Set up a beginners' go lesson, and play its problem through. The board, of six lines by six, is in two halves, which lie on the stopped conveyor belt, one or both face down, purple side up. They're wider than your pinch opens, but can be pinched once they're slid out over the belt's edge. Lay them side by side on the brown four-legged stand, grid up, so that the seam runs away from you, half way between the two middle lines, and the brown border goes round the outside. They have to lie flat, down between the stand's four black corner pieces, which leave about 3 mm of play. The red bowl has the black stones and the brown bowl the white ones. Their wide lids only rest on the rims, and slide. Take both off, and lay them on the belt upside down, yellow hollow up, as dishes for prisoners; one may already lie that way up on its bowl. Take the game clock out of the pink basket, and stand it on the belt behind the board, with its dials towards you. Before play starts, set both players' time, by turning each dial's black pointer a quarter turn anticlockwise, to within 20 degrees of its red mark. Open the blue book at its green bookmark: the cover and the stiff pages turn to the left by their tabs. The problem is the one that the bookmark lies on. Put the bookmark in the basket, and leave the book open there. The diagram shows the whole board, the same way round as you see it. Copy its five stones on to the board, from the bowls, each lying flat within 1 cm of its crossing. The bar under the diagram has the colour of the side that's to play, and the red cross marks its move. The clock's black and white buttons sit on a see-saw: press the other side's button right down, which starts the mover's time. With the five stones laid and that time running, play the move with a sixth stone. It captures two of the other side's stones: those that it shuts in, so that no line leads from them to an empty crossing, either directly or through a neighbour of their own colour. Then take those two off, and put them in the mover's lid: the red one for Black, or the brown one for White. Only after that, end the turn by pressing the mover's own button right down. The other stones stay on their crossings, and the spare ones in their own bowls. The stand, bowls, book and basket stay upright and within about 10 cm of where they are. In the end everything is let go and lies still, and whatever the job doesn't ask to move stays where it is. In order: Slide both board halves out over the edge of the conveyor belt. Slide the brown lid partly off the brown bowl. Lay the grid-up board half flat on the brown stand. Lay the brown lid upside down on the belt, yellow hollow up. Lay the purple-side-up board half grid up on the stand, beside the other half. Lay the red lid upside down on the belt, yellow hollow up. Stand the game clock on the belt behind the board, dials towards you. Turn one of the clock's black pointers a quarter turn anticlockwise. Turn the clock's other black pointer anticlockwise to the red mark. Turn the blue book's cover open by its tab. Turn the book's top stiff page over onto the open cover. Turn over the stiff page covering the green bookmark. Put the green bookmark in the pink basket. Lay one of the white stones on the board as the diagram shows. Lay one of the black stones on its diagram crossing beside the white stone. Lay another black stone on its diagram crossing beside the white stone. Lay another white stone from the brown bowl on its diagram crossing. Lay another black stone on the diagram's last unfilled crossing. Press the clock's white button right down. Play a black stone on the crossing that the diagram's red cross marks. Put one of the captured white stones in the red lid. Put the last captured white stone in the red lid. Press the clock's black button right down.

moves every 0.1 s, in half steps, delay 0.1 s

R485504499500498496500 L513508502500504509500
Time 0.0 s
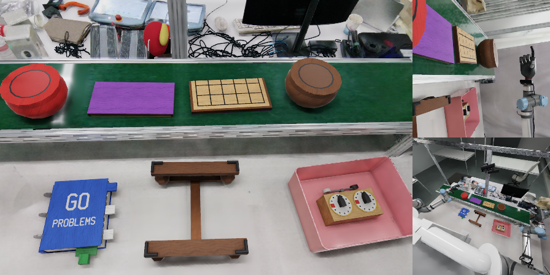C559 R675586394412466533535500594096 L385594381594467513490509599097

R470510501498496490500 L528516503502506519500
R428524502498488477500 L563536509502516546495
R396532502496484467500 L589552513502522564495
R362540503497478456500 L616566518503528584500
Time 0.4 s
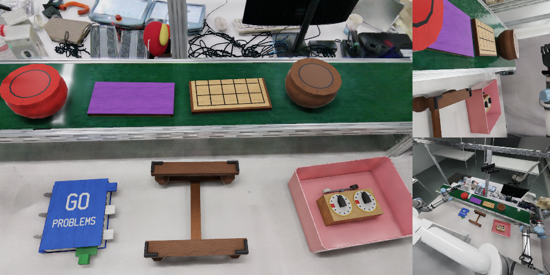C559 R667589394408475530531498595096 L392599381599485506495507600096

R353542503496478453500 L625572518503530589500
R346546504497476452495 L630572518504532591495
R347546502496476451495 L632574517504534591495
R347548502496476451500 L635576516504534591500
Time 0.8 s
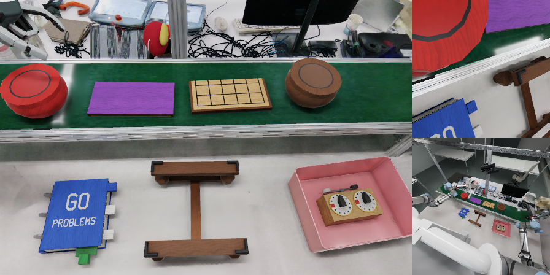C559 R641597395401504517516493598095 L414612385591540488510507599088

R347546502496476451500 L635576516503534593500
R345546501497476452500 L629576515503530589494
R345546501497476452500 L623578514503530584494
R345546501497476452496 L589586511502522559500
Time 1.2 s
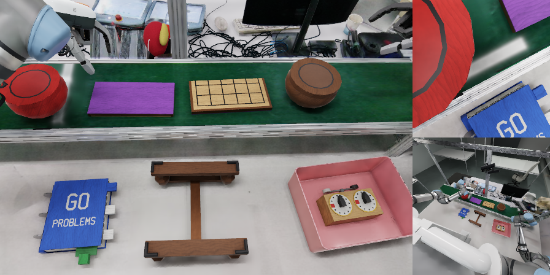C559 R614606395406535502499494600093 L437626388551582474524515596081

R345546501496476451500 L560592505501516538500
R347546502496476451500 L526578502501506516500
R348548500496476451500 L515558501501502507500
R347548502496476451500 L504526500
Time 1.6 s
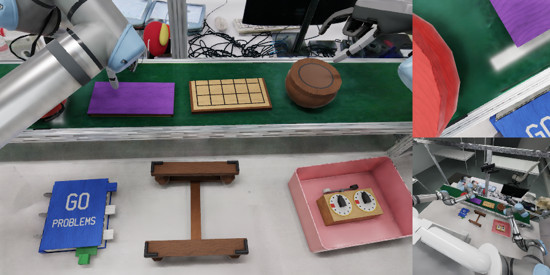C559 R586615395422562487483499599087 L447641389527592471528521594079

R347548502496476451500 L501514498
R345548501496476451496
R346548499497476452500
R354550501496476453500
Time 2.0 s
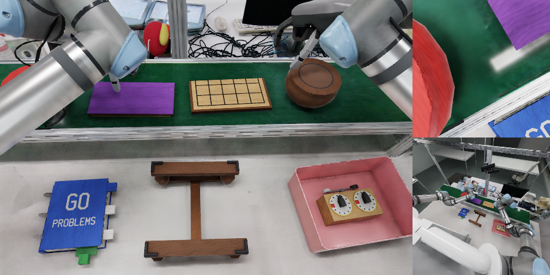C559 R559624396448582475470509595083 L448644389528592471528521594079

R360552502498478454500
R397566500498484468500
R429578498499490479500
R471574499499496493500
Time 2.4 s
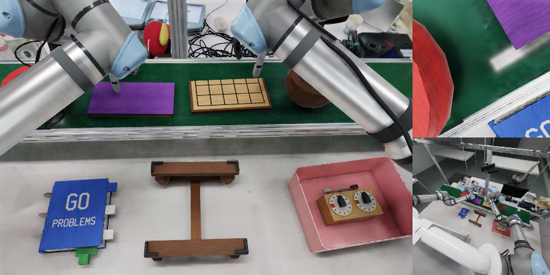C559 R537635396473591469462520590082 L448644389528592471528521594079

R484556501
R496526500
R500514500
hold
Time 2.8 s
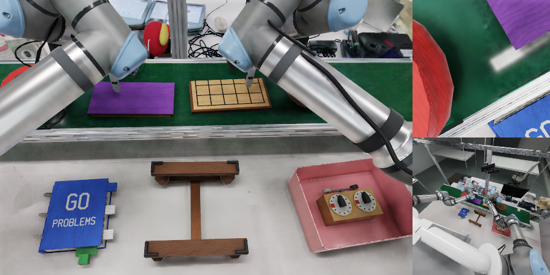C559 R534644396476592469461520590082 L448644389528592471528521594079

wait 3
R500504500
R500504500 L500502500
R501506498 L500504500
R503508499 L500506500
R501506498 L500504500
R500504500 L500506500
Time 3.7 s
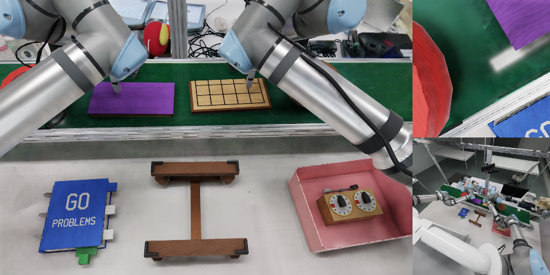C559 R534645396476592469461521590082 L448645389528592471528521594079

R500504500 L498506499
R500506500 L498508499
R500506500 L497506501
R500506500 L500506500
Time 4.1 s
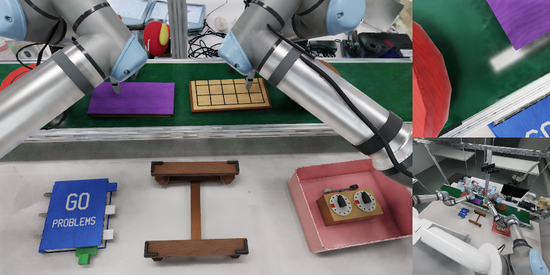C559 R534646396476592469461521590082 L448645389528592471528521594079

R500506500 L499506502
R501506498 L500506500
R503506499 L500506500
R503504499 L500504500
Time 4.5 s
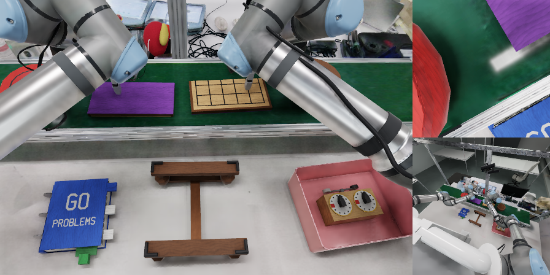C559 R534647396476592469461521590082 L448646389528592471528521594079

R500504500 L500504500
R500504500 L497506501
R500504500 L497506501
R500504500 L497506501
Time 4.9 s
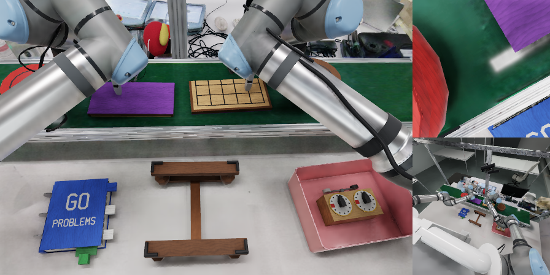C559 R534647396476592469461521590082 L448647389528592471528521594079

R500506500 L498506499
R500504500 L500506500
R500504500 L498506499
R502504501 L500506500
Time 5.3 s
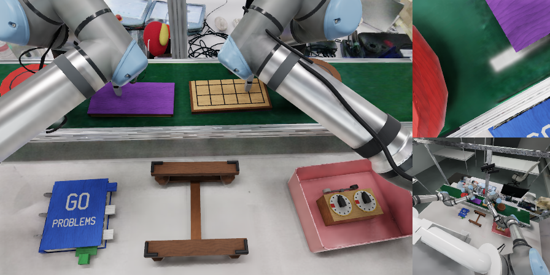C559 R534648396476592469461521590082 L448648389528592471528521594079

R502504501
R502504501 L500504500
R500506500 L497504501
R500504500 L497504501
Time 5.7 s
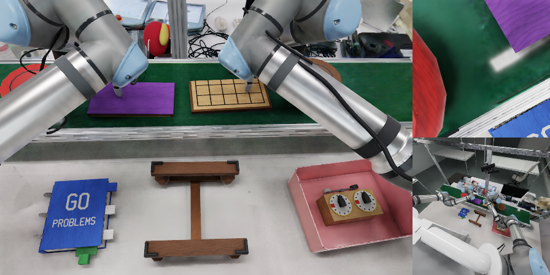C559 R534649396476592469461521590082 L448648389528592471528521594079

R500504500 L499506502
R500504500 L498506499
R500504500 L500506500
R500504500 L500504500
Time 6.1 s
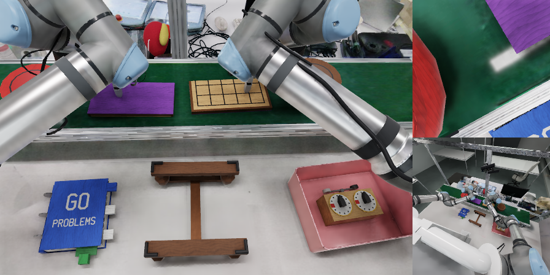C559 R534649396476592469461521590082 L448649389528592471528521594079

R502504501 L500504500
R502504501
R502506501 L500504500
R500500500 L500500500
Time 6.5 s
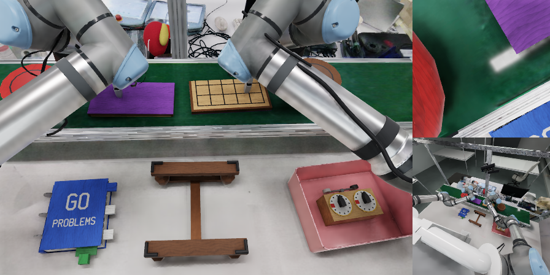C559 R534650396476592469461521590082 L448650389528592471528521594079

hold
L499498497
R500494500
R500492500
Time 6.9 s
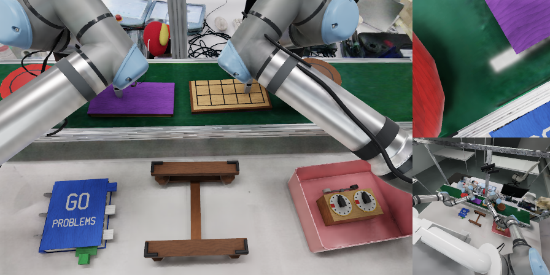C559 R534650396476592469461521590081 L448650389528592471528521594079

R500492500
R499492502
R499492502
R499492502
R499494502
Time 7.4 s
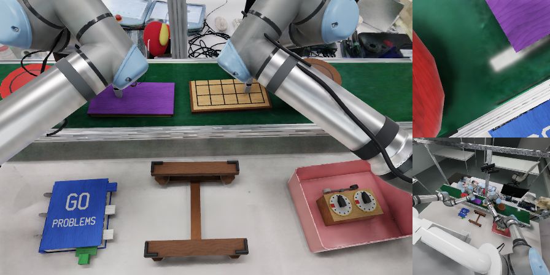C559 R534650396476592468461521590081 L448650389528592471528521594079

R499494502
R499496502
hold
hold
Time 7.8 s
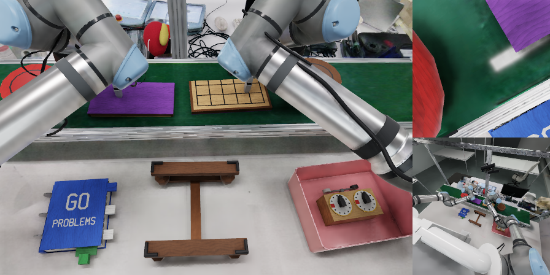C559 R534649396476592469461521590081 L448650389528592471528521594079

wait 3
R500502500
R500504500
R500506500
R500508500
R500508500
R501508498
R499508497
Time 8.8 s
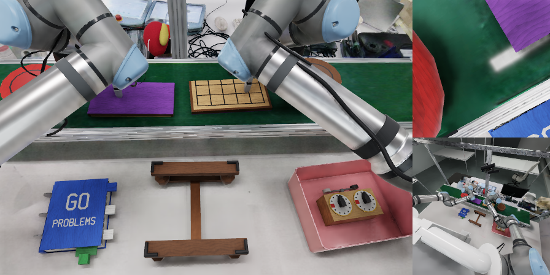C559 R534650397476592469461520590081 L448650389528592471528521594079

R499510497
R500510496
R500510496
R500510496
R500508496
R500508496
R500508496
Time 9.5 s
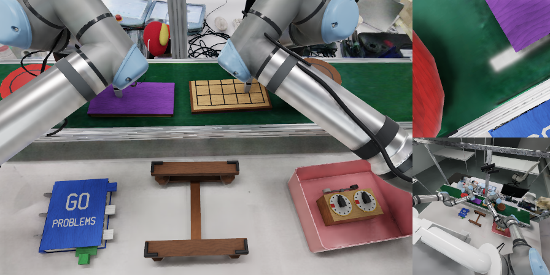C559 R534650397476592469461520590081 L448650389528592471528521594079

R500506496
R500500500
hold
hold
R501498498
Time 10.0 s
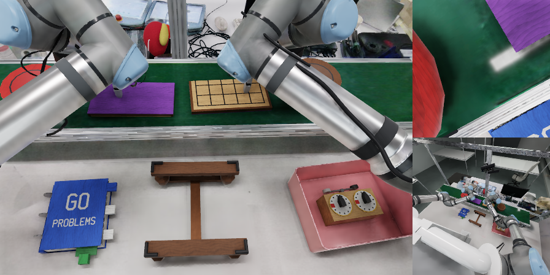C559 R534651397476592469461520590081 L448650389528592471528521594079

R503496499
R502496501
R501496503
R503496504
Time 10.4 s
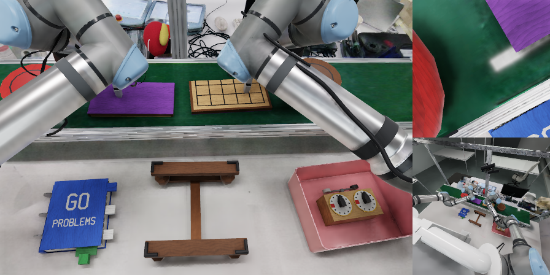C559 R534650396476592468461521590081 L448650389528592471528521594079

R501496503
R501496503
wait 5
R502500492 L501498494
R504498482 L501498485
R505500471 L501498476
R506504465 L502504470
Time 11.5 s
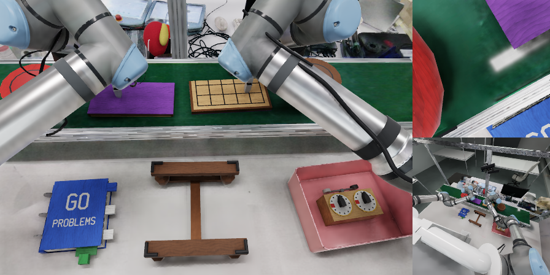C559 R534649395476592469461520590081 L448649387528592472528521594079

R502508452 L505506458
R503506445 L504506451
R502508438 L505506445
R504508437 L503506445
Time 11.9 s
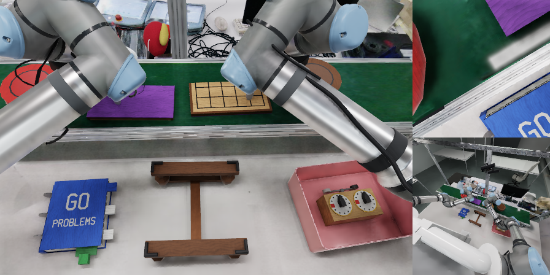C559 R535649387476592469461520590081 L448648380528592472528521594079

R503508436 L505506445
R503506436 L505506445
R503506436 L505506445
R503508436 L504506444
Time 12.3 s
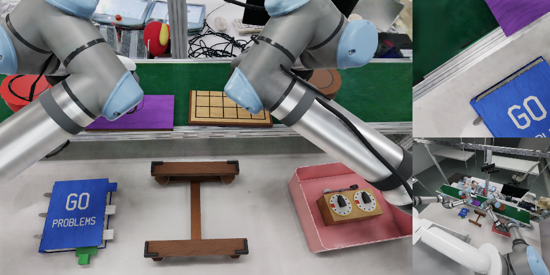C559 R536649377476592469461520590081 L449649371528592472528521594079

R503508445 L504506453
R502508452 L504506460
R502506470 L503506477
R501506485 L502504487
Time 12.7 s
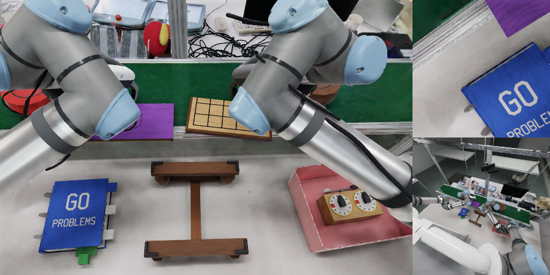C559 R536649368476592469461520590081 L449649363528592472528521594079

R500506496 L502504496
R500506496 L502504496
R500506496 L502504496
R500506496
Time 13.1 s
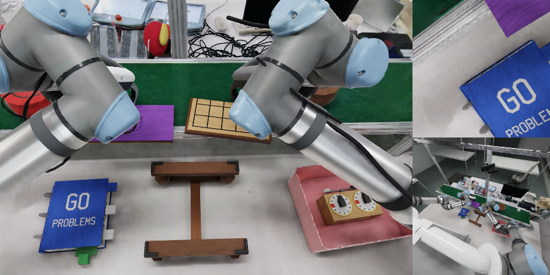C559 R536649367476592469461520590081 L449649362528592472528521594079

R499504497
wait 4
R501482503 L498486504
R501466507 L499470506
R518436522 L507446504496494494500
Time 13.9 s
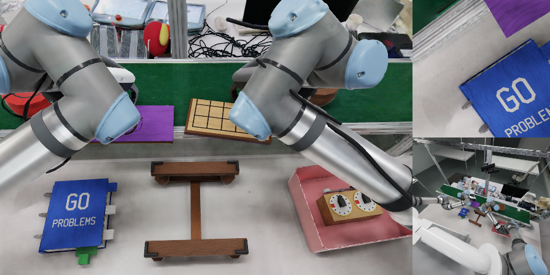C559 R536649366476592468461521590081 L449649362527592471528521594079

R535418538 L516430499495486488500
R578420559 L535438475484468474500
R605432572 L551452456478456464500
R628440584 L569468438469440451500
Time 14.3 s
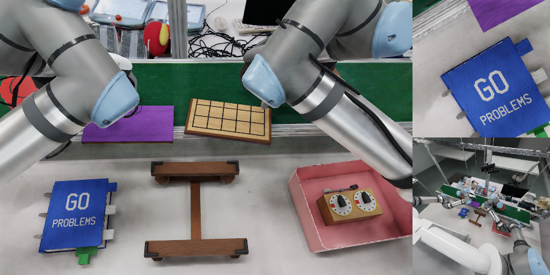C559 R545636373476592468461521590081 L453639360540586470518525595079

R631442581 L579472432468436448500
R633442582 L581480433467430445500
R633440582 L578486438468428448500
R628444580499500497500 L579492445469426446500
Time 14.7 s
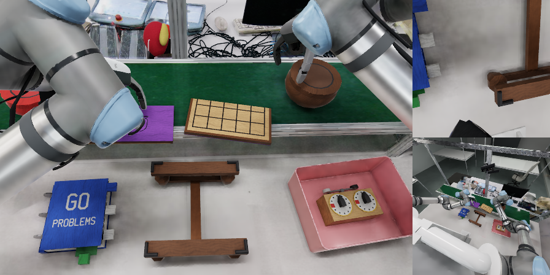C559 R568626388476592468461521590081 L467634348576561479490543590079

R620448573 L579496450470426449500
R590476556 L579502454470426447500
R566502542 L579506459471424450500
R532530521 L579512468473424451494
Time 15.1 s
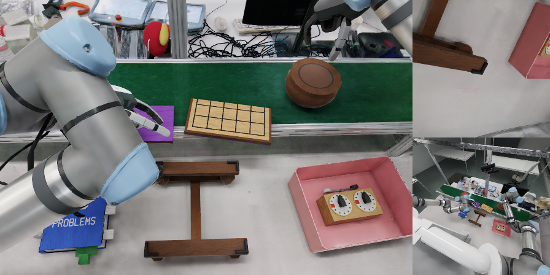C559 R586619399477592468461522590081 L479633339594535507471563572079

R520538510 L579516472475422452494
R505526503 L581518482477422453482
R502514501 L580524487477422453484
L580532496479422453490
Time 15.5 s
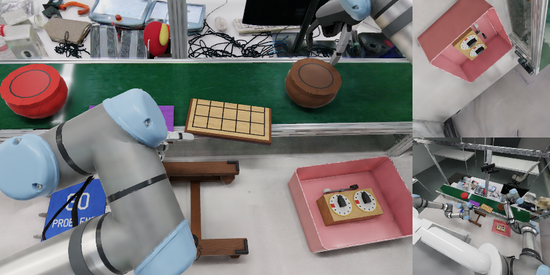C559 R590625402477592468461521590081 L495637334584508554466585540056

L581538498480420454495
L581544507482418455500
L583548513482418455500
L576550518485424459500
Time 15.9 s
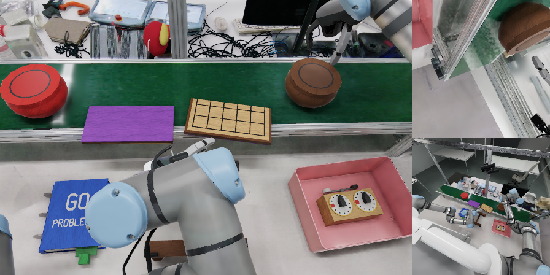C559 R590625402477592468461521590081 L510645334546498589479597514046

L571548520486430462500
L552534517491448473500
L537522512494466481500
L517508506499486493500
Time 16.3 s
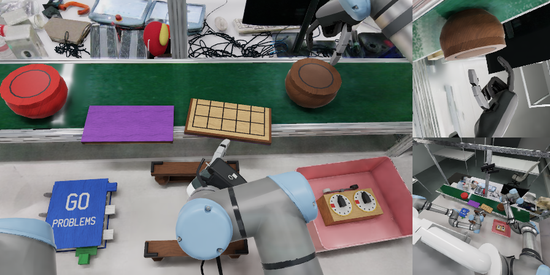C559 R590625402477592468461521590081 L521653337507500600497600501046

L510502503500494496500
L504498502
L504496502
hold
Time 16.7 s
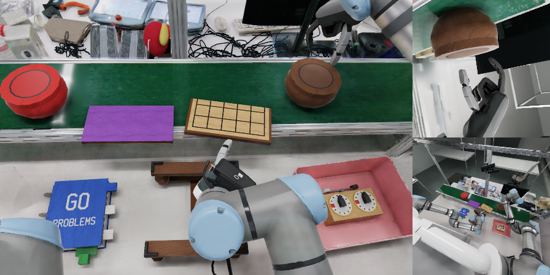C559 R590625402477592468461521590081 L522654337503500600500600500046

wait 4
R499512497 L501498516
R498526495 L501496530
R497534487 L501496547
R496534480 L502496555500502500500
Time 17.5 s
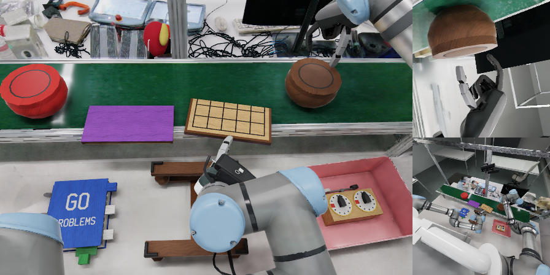C559 R591628401477592468461521590081 L523653340503500600500600500046

R498520472 L504498551
R500510469 L504498542
R501502467 L500500522
R501504467 L499498511
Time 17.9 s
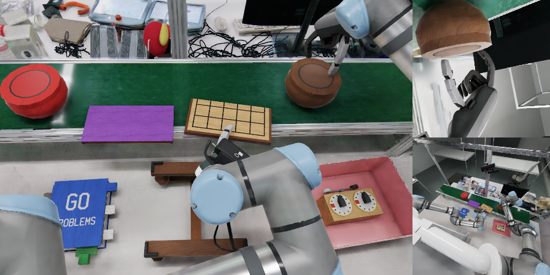C559 R591631397477592468461521590081 L523653349504500600500600500046

R499504470
R499502475
R499502484 L500500500500500500460
R499502493 L500500500500500500460
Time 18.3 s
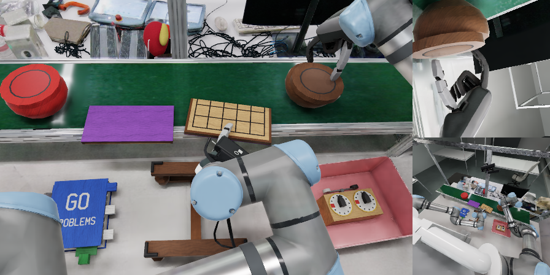C559 R591631392477592468461521590081 L523653349504500600500600500029

L500500500500500500495
L500500500500500500494
L500500500500500500494
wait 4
R499484502 L500484496
R499468502 L497468492
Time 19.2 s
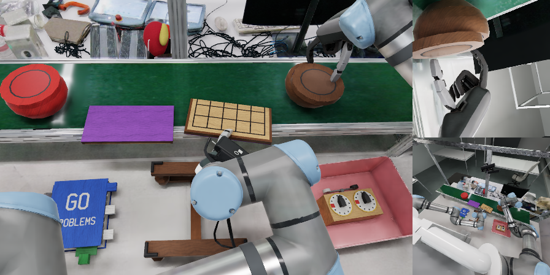C559 R591631392477592468461521590081 L523653349504500600500600500013

R499450493496510509500 L485452472500514500494
R502442483490520515500 L471452459502528501494
R502450456478540531500 L447464436504546502494
R504462435471554539500 L435478425505556503494
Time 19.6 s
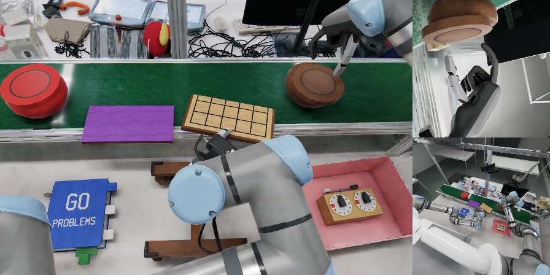C559 R590624390471590467465522591081 L521645345512499599500600501013

R504472421466568550500 L414492403505572503494
R504476420466572550500 L405500394505582503494
R505482427465574552500 L394520385504588504494
R504484430467574553500 L397532384505590503494
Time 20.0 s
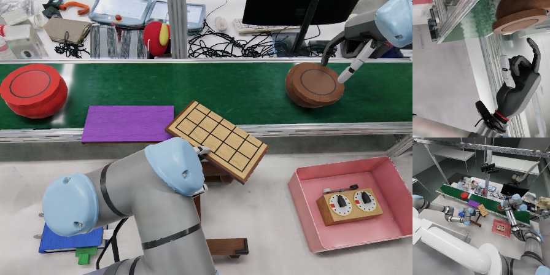C559 R590618376431566471497538593081 L506643326558497582500600504013

R503492436469576554500 L399552385507588504494
R500500437469576554500 L403562389507584504494
R498506445471576553500 L414574408505574503494
R500510451473576554500 L422576428504566502494
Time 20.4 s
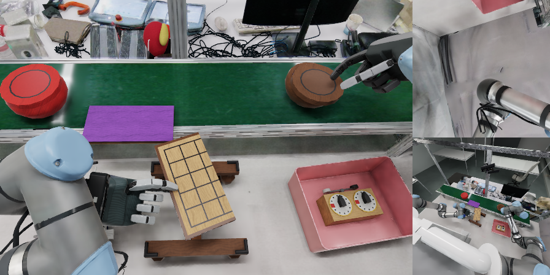C559 R590617364406534501522559578081 L488652306592496539501600508013

R498516459476576553485 L444578479502546501494
R500520464476576553485 L461576516502530501494
R497522474479570547478 L480558539502512501494
R499522479484562541483 L491540536
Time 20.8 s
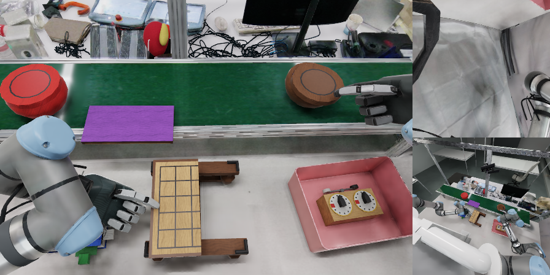C559 R589619357410506544531579553057 L478665302599496512503600509013

R496530485485564544485 L498516521
R497536487485570548490 L499508511
R496546494484576555500
R496550498487578554500
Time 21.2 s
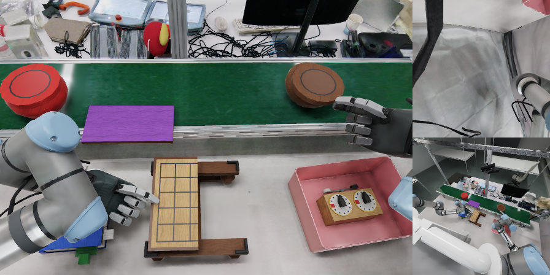C559 R588625354437489577524592532031 L478669306599496511503600509013

R496552504489574553500
R494552508491568549500
R496540509494548535500
R496528507495534524500
